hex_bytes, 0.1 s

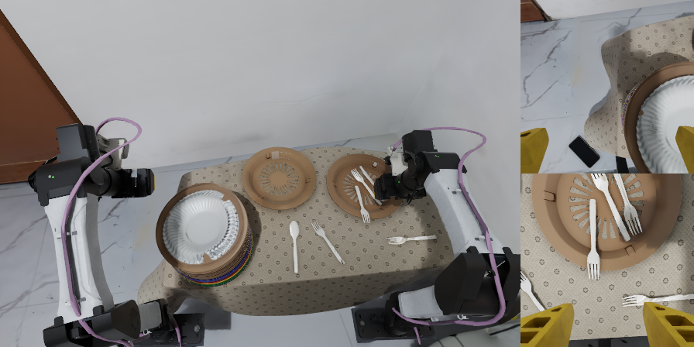R 357 764 437, -1 96 28, 100 0 4, 53. L -330 625 387, -3 87 50, 100 1 5, 94. Camera 943, -1 83 55, 100 1 0

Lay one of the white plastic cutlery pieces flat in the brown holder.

8077D18B47FD7CD8018E5800800800800800800000
